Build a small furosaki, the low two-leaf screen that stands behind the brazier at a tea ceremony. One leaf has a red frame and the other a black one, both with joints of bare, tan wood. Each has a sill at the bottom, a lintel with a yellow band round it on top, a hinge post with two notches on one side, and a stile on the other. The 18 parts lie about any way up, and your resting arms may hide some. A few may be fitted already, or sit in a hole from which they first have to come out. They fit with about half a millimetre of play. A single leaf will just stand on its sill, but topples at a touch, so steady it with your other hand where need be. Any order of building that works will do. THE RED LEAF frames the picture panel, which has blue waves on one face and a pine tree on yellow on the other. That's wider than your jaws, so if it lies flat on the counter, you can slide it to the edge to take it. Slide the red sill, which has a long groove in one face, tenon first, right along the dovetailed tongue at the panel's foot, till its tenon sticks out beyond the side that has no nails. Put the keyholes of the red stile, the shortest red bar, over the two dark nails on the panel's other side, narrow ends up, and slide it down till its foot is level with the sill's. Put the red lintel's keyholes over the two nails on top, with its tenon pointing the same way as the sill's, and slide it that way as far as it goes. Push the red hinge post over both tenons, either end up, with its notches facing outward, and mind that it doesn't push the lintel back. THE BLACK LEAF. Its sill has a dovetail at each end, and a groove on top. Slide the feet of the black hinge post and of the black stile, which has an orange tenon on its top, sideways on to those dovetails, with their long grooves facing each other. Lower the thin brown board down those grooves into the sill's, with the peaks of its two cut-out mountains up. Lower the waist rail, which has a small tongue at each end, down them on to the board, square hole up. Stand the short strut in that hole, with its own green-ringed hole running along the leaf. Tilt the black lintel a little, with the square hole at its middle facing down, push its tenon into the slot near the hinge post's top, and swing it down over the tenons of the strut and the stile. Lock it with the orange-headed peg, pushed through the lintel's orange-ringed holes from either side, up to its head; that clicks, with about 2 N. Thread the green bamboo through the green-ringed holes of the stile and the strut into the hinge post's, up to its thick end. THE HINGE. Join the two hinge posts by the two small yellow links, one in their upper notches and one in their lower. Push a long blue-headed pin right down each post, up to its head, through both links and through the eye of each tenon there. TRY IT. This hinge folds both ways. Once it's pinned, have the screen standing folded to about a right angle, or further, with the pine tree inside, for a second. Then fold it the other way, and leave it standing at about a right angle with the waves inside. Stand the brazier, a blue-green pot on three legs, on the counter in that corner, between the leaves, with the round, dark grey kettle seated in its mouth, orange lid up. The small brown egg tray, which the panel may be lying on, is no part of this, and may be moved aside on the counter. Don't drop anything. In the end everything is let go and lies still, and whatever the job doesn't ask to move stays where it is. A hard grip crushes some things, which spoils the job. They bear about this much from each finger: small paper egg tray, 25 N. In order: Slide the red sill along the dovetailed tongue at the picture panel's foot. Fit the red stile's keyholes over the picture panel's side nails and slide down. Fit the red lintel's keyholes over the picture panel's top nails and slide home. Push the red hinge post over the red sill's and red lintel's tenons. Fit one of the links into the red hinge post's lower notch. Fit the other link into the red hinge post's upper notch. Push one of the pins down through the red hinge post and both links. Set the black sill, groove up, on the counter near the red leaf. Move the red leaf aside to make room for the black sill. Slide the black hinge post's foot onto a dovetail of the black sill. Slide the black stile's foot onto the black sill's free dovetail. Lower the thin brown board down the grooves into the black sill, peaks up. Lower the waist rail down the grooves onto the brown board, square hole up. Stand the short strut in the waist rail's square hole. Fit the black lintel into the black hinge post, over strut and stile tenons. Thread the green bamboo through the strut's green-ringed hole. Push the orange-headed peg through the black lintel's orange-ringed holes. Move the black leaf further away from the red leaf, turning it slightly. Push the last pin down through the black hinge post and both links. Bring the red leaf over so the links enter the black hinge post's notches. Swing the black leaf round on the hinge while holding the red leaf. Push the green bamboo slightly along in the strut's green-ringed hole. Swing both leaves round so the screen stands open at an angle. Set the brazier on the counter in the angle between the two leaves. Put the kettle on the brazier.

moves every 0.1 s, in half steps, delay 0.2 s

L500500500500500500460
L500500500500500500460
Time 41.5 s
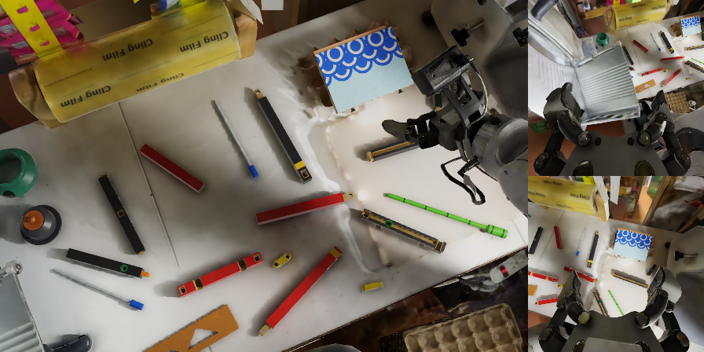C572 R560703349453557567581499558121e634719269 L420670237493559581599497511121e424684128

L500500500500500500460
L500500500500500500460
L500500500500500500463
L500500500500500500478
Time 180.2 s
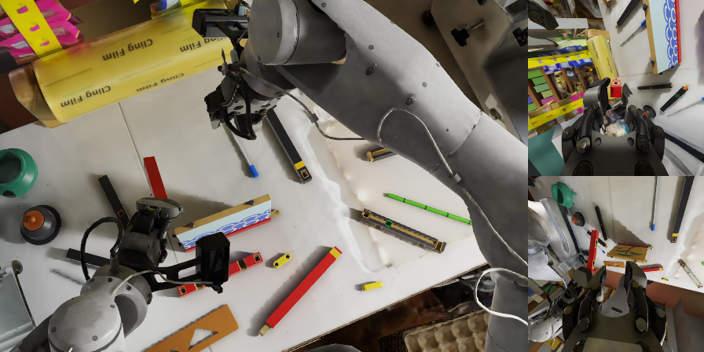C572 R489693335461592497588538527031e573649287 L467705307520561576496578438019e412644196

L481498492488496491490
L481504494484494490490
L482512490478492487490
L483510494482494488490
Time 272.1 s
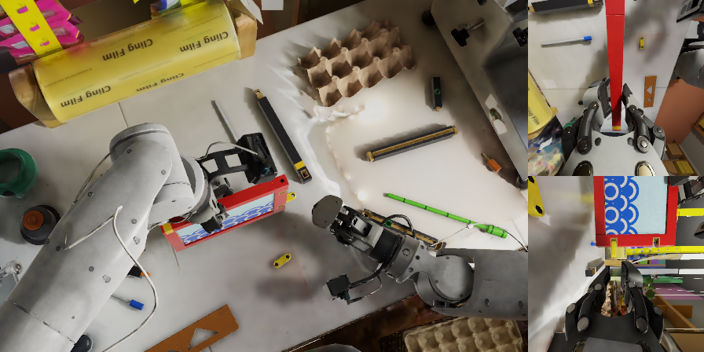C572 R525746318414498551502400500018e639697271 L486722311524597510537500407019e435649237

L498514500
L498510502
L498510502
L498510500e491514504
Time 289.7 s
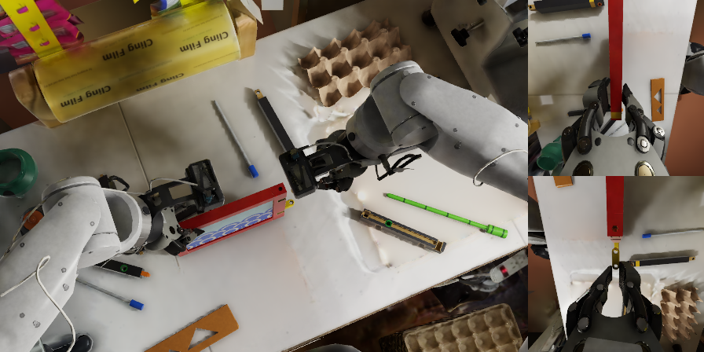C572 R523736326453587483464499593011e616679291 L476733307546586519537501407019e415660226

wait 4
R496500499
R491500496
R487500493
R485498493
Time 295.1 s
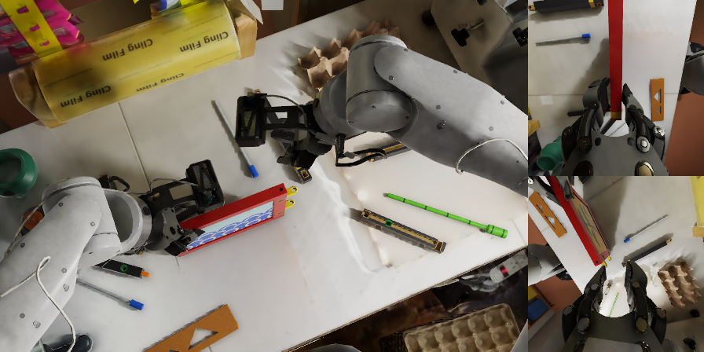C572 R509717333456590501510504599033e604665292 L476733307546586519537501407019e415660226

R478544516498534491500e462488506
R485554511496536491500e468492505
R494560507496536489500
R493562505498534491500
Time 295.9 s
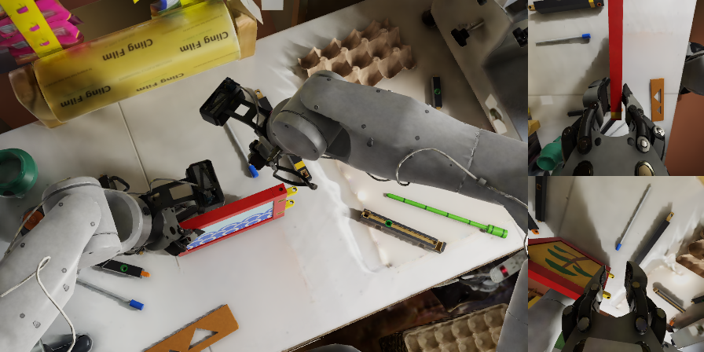C572 R501734339472594517560504580033e590663296 L476733307546586519537501407019e415660226

R497542503497520493500
R496536501499516496500
R497536505499522496500
R496540501497522495500
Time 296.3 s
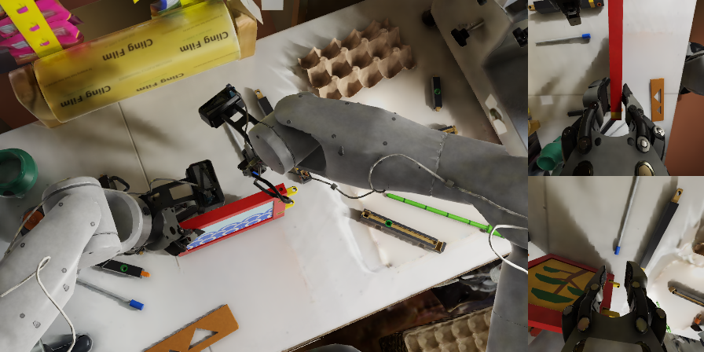C572 R500745340480596520576502565033e583666298 L476733307546586519537501407019e415660226

R498524502498512498500
R498518502498508498500
R497518503498512498500
R495520503498512498500
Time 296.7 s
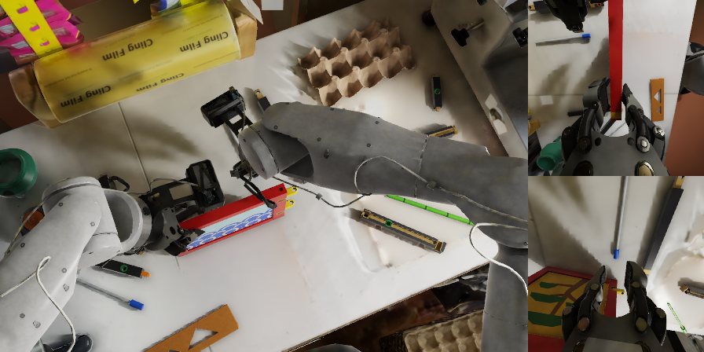C572 R500751340485597521583501556033e580669299 L476733307546586519537501407019e415660226

R498516502500508498500
R498514502500508498500
R498514502498508498500
R498514502498508498500
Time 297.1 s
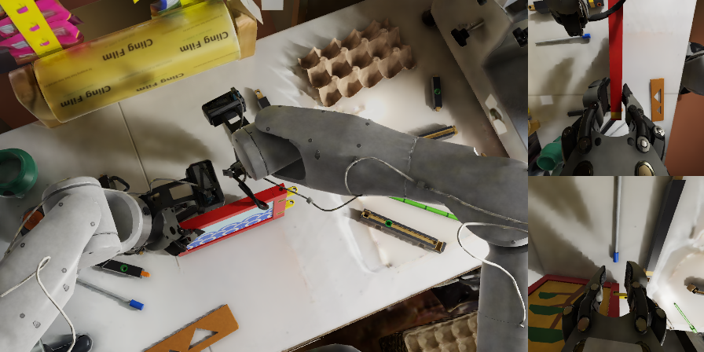C572 R499754341488597522587499549033e577671300 L476733307546586519537501407019e415660226

R497512503500508500500
R498506502
hold
hold
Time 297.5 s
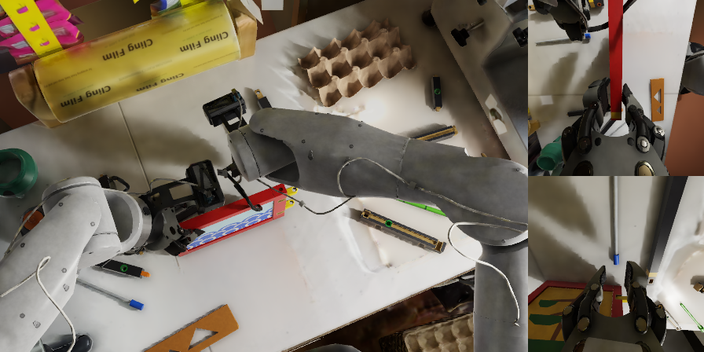C572 R499757341490597522590499544033e575673300 L476733307546586519537501407019e415660226

hold
R499514506
R498528508500498500500
R499532506
R501528506
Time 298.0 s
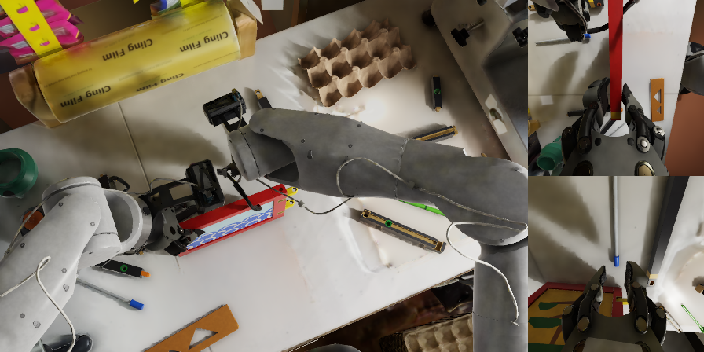C572 R498758342490597522590499544033e575674300 L476733307546586519537501407019e415660226

R501516504
R502514502
R499514504e488496497
R499516504e486496497
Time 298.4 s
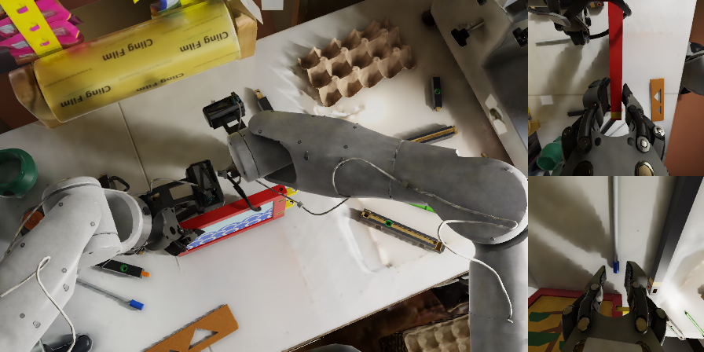C572 R498762342490597522589499545033e574676301 L476733307546586519537501407019e415660226

R503512507
R501510506
R501512504
R502508502500500498467
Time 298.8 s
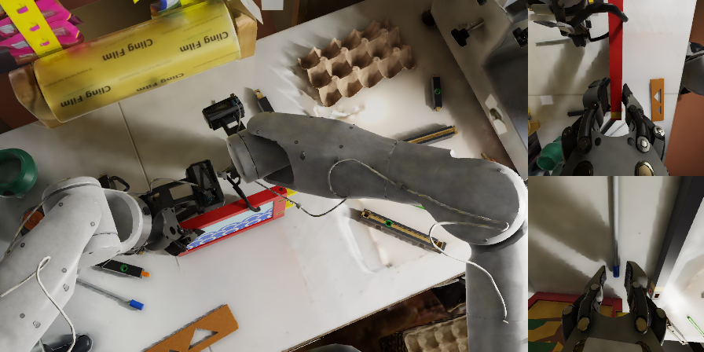C572 R498765343490597522589499545033e572676301 L476733307546586519537501407019e415660226

R502504502500500498467
R502502500500500498479
R502502500500500500489
R502502500500500500489
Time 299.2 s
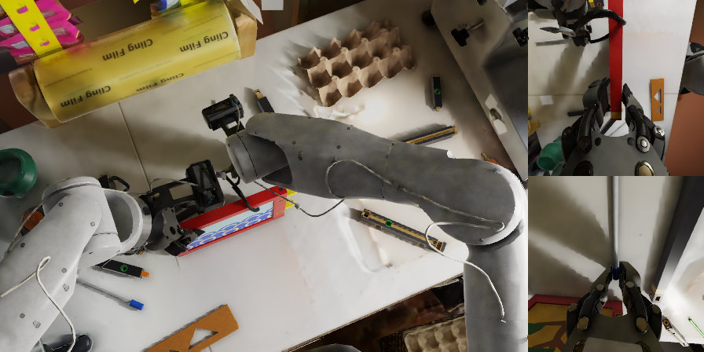C572 R497766343490597522589499545011e572676301 L476733307546586519537501407019e415660226

R502502500500500500489
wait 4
R502468500
R500436502
R493400513509502504490
R490382518515504505490
R488374516517504506490
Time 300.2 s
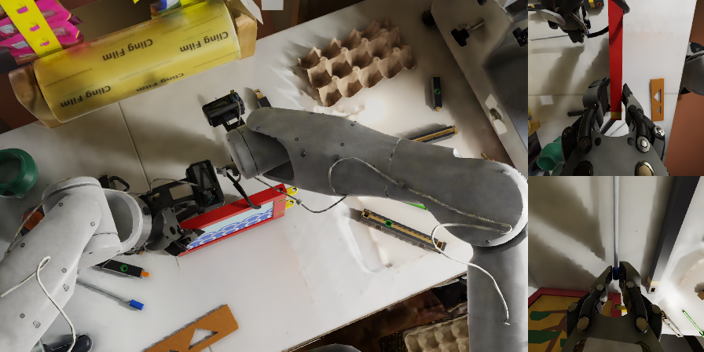C572 R498759343491597522589498545011e573673300 L476733307546586519537501407019e415660226

R488372518517506506490
R497374512517502508490
R507374506516496510490
R529400490513488513490
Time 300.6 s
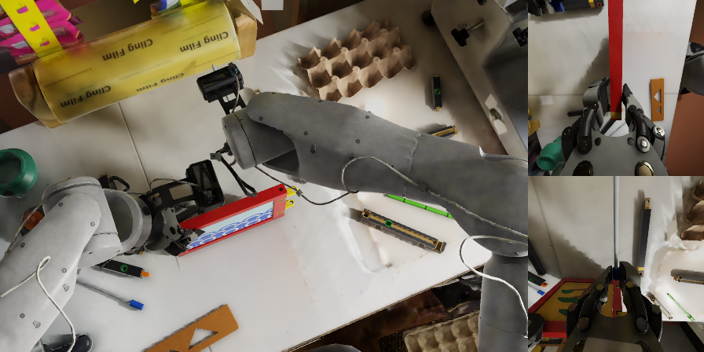C572 R497736346489594533591497541011e577662296 L476733307546586519537501407019e415660226

R544424477509480514490
R556450469505478513490e603480469
R560458470505478513490e603492467
R562466469503478513490
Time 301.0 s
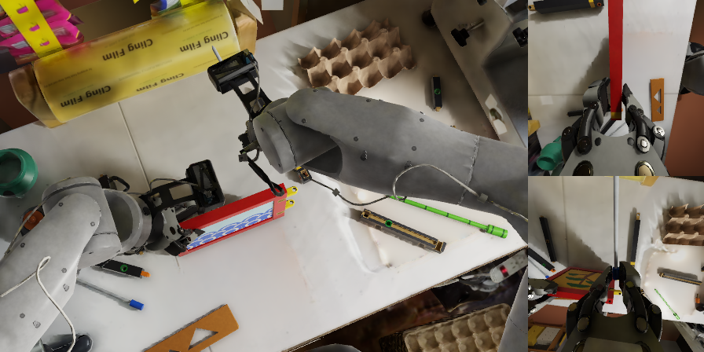C572 R503720343477590538586500551011e590655291 L476733307546586519537501407019e415660226

R561466466503478513490
R558466468503478513490
R558466468503478515490
R560468468503478515490
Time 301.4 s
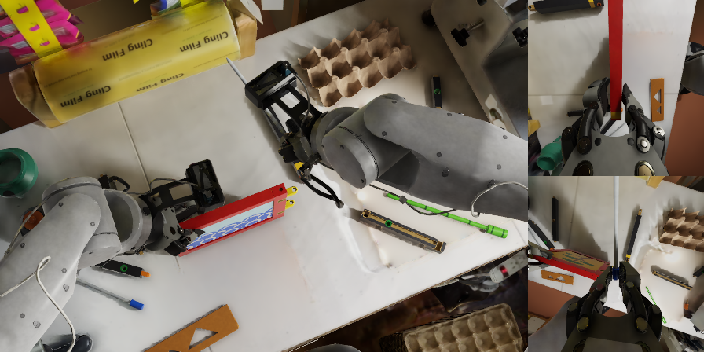C572 R515714336464586535575505565011e610657284 L476733307546586519537501407019e415660226

R561468466503478515490
R557472463503476513490
R554480461504474511490
R538506457501472504490
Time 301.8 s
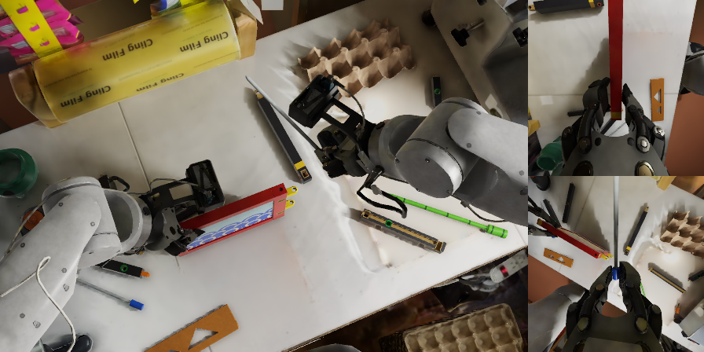C572 R527709329450582528562510578011e627665276 L476733307546586519537501407019e415660226

R522530454502470498490
R503550458502472492490
R492556463501478488490
R485562466501478486490
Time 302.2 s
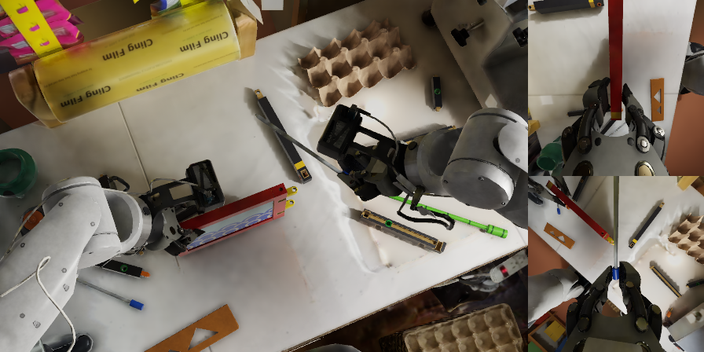C572 R533712320445581519543509590011e635674272 L476733307546586519537501407019e415660226

R481562465501478486490
R483564466501478486490
R483562466501478486490
R483564466501478486490
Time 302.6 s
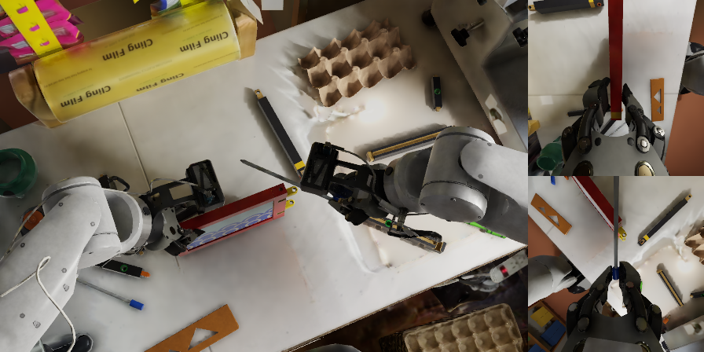C572 R530724314450586511530505595011e633674274 L476733307546586519537501407019e415660226

R483564466501478484490
R483564466501478484490
R485566464500476484490
R485566464500478484490
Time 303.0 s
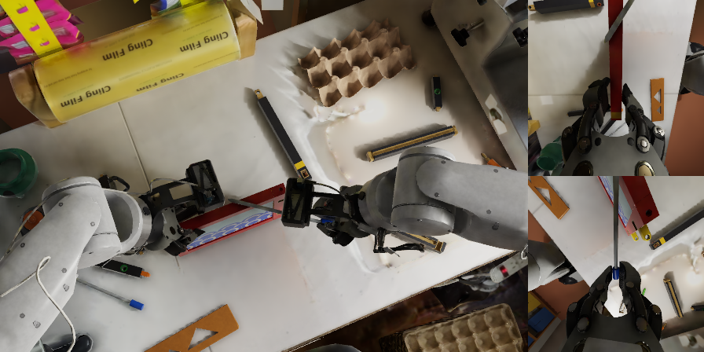C572 R527737308457590506515501599011e627670279 L476733307546586519537501407019e415660226

R485566466501478484490
R491538477500486490490
R492534480500488492490
R489536483502486492490
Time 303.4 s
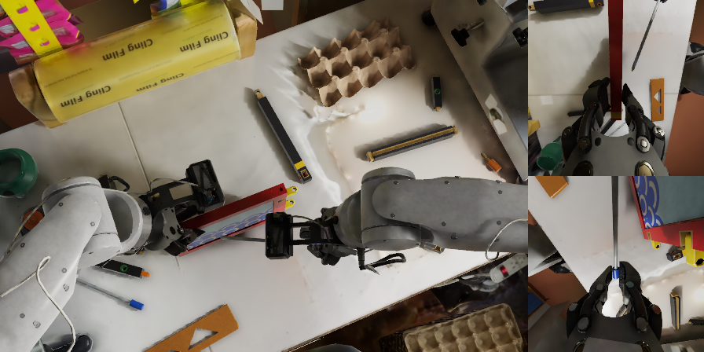C572 R524749301466594500500500600011e618667285 L476733307546586519537501407019e415660226

R490538479500486492490
R494522489501492494490
R495518495
R495518495500496498490
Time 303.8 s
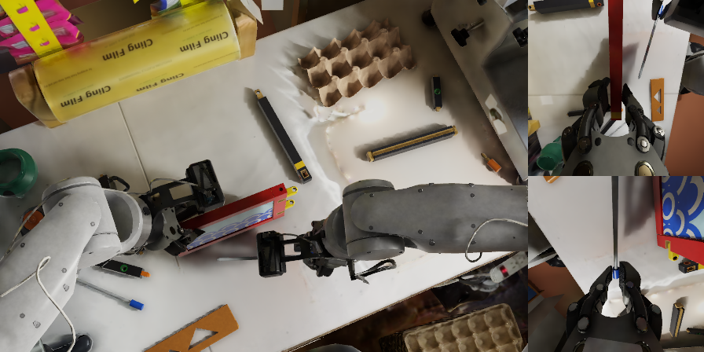C572 R522755298471596498492500600011e613667288 L476733307546586519537501407019e415660226

R497520493499496496490
R497516495500496498490
R496512499
R497512497500498498490
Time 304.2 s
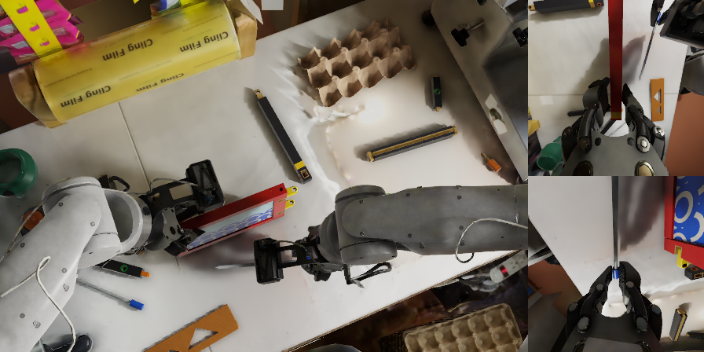C572 R522760296473596497489500599011e610667290 L476733307546586519537501407019e415660226

R497512497
R496512499500498498490
R498508500
hold
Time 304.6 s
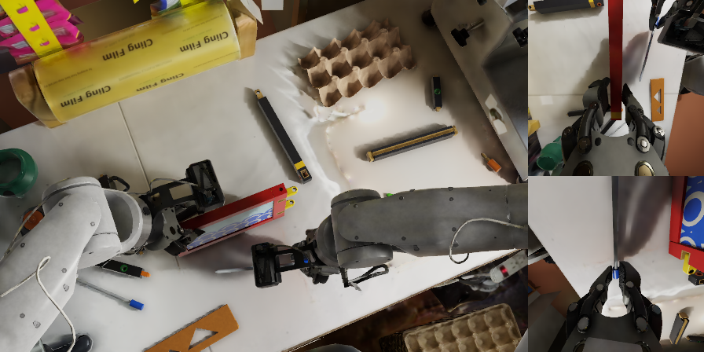C572 R521762296474596497488500599011e608667291 L476733307546586519537501407019e415660226

hold
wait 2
R500502502501500494490
R500504502503500488490
R500504500503498486490
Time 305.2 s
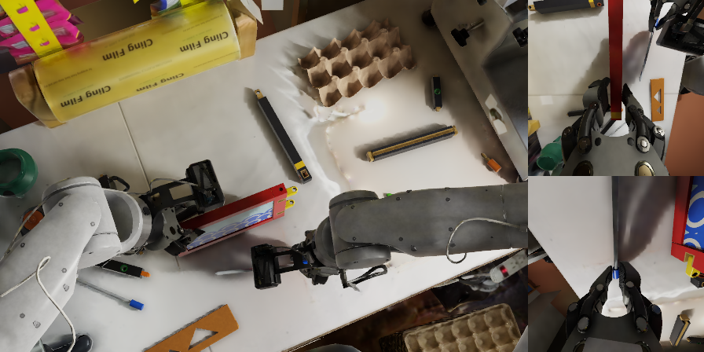C572 R521763295475597497487500599011e607667292 L476733307546586519537501407019e415660226

R498504500503498486490
R500506500501500486490
R498506500501500486490
R498508500503500488490
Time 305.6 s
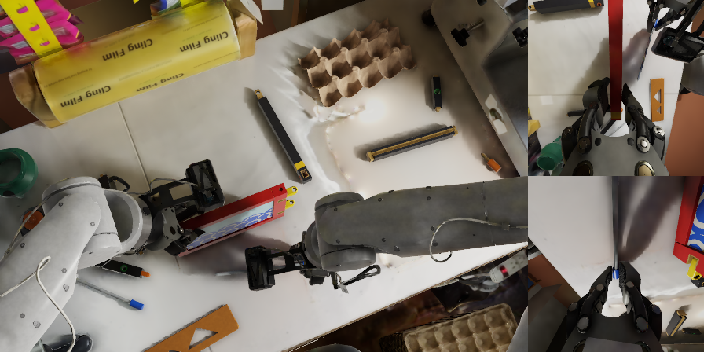C572 R521764296484599498487500599011e600665294 L476733307546586519537501407019e415660226

R498510500502498490490
R500506500
hold
hold
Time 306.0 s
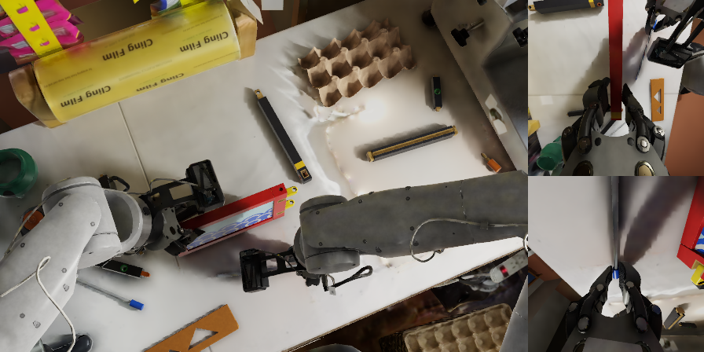C572 R521766296492600500487499599011e595664295 L476733307546586519537501407019e415660226

hold
hold
R498500500500500500514
R500500500500500500514
R500500500500500500512
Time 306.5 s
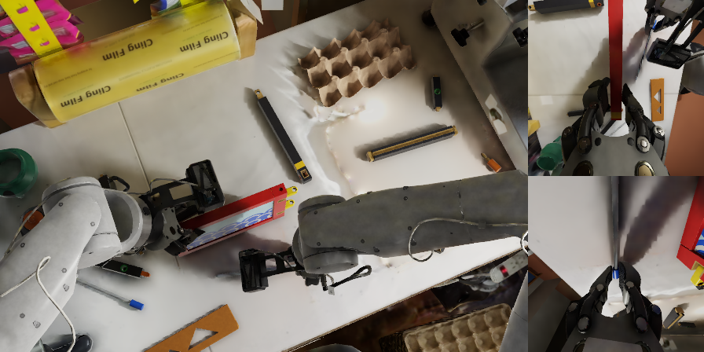C572 R521766296492600500487499599011e594664295 L476733307546586519537501407019e415660226

hold
hold
hold
hold
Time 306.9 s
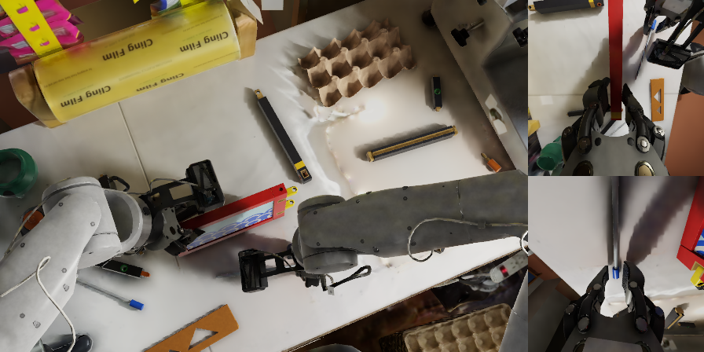C572 R521766296492600500487499599024e594664295 L476733307546586519537501407019e415660226

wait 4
R502474500
R506450501
R507446506500500510509
R513458507500500520509
R519478506498502528506
R522494503497502532500
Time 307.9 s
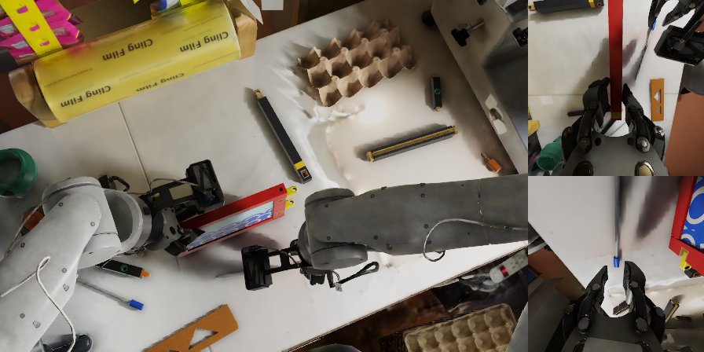C572 R523758296489599499486500599029e601663292 L476733307546586519537501407019e415660226

R522502501496504530500
R521502498494504525500
R516500500495502521500
R508500500497502512500
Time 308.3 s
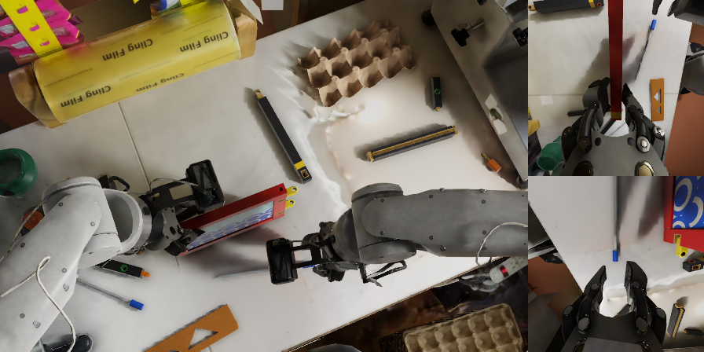C572 R527757297469595497487498599032e618669286 L476733307546586519537501407019e415660226

R508500500499502512500
R508500500499500516500
R513500499496502518500
R512500501497502516500
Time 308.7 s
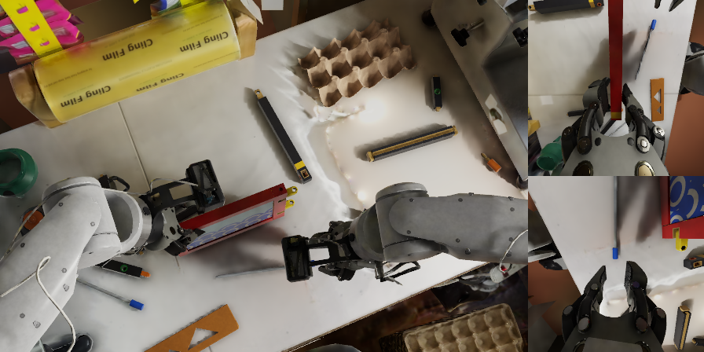C572 R529757297459591496487498599032e627675281 L476733307546586519537501407019e415660226

R506500499498502510500
hold
hold
hold
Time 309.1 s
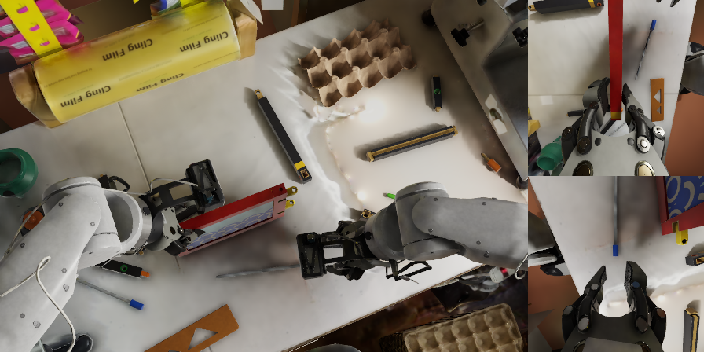C572 R531757297451587495488499599032e633681277 L476733307546586519537501407019e415660226

hold
R490514498
R484526499
R487530495
R489526495
R495516497
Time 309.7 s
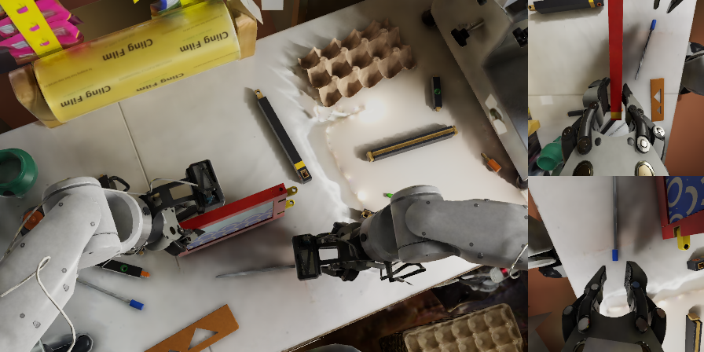C572 R528760297450587496489498599032e631680279 L476733307546586519537501407019e415660226

R497514497
R494512501
R494514499
R494514499
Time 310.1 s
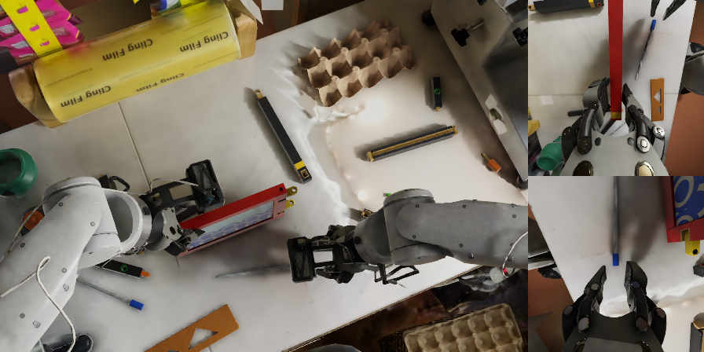C572 R527763296451587496489498599032e629680281 L476733307546586519537501407019e415660226

R494514499
R494512499
R496508499500498498467
R498502500500498498467
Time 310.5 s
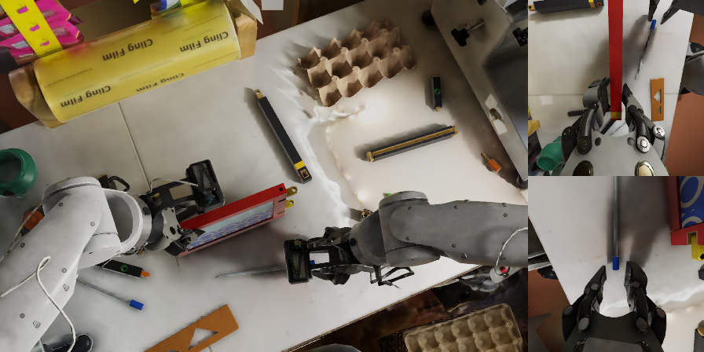C572 R525765296451587496489499599032e627679283 L476733307546586519537501407019e415660226

R500500502502500500479
R500500502500500500490
R500500500500500500490
R500500500500500500490
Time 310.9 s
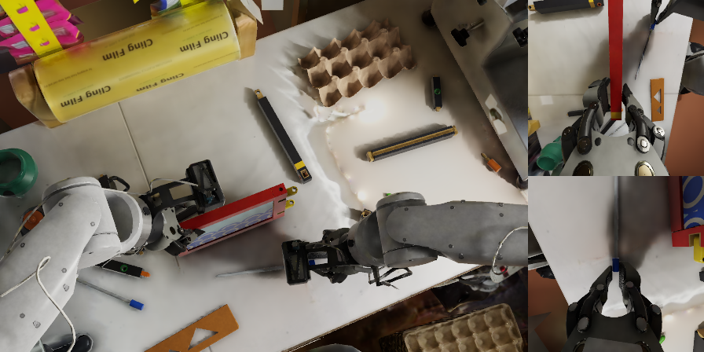C572 R525766296451587496488498599011e626679283 L476733307546586519537501407019e415660226

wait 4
R500468500502498500490
R500438502504496499490
R494430507516486500490
R494438509525476499490
R495446505527474498490
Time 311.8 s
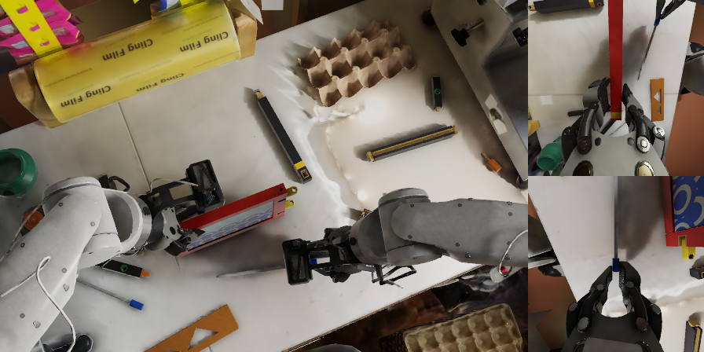C572 R526761296452588495487498599011e627678282 L476733307546586519537501407019e415660226

R496450509529474498490
R497452505529472496490
R497452505528474496490
R495452505528474496490
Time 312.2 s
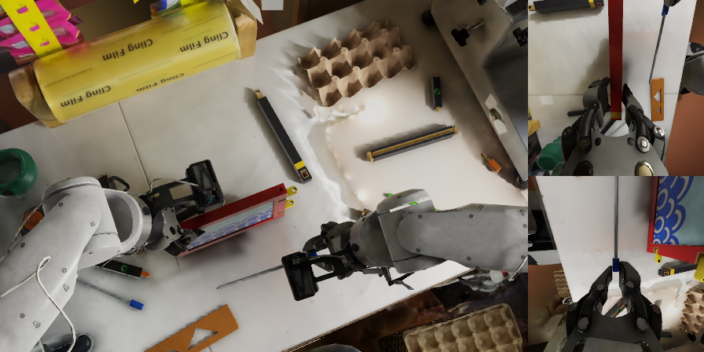C572 R525749297454589504467478592011e628674280 L476733307546586519537501407019e415660226

R496452507528474496490
R497452505527474498490
R496452507527474498490
R495452505527474498490
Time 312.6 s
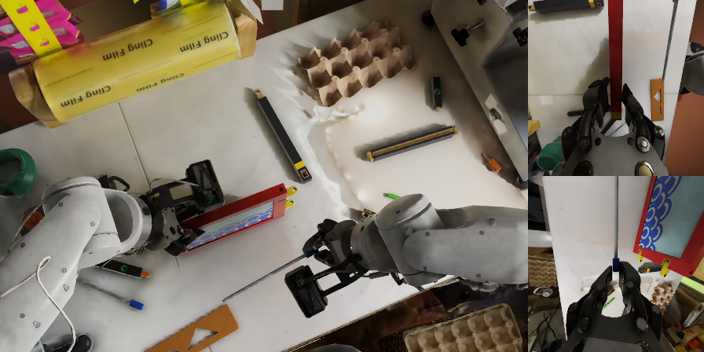C572 R524739298455589512449463578011e629671278 L476733307546586519537501407019e415660226

R495450505529474498490
R495450505529474498490
R495452505527474498490e505484485
R497452505528474496490e505484485
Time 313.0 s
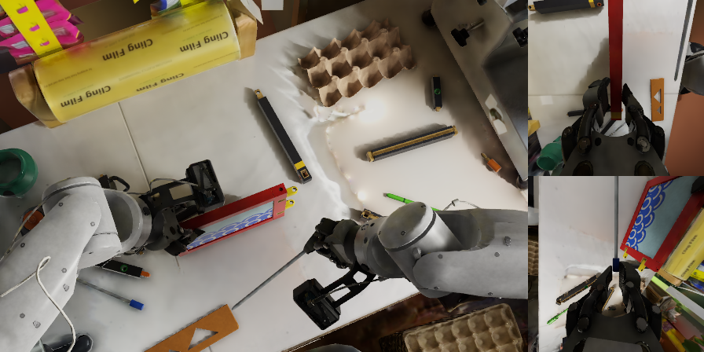C572 R524730299454586521435451558011e630669276 L476733307546586519537501407019e415660226

R499454506528476496490
R497452503527476498490
R497452503527474498490
R495452505527474498490e507492485
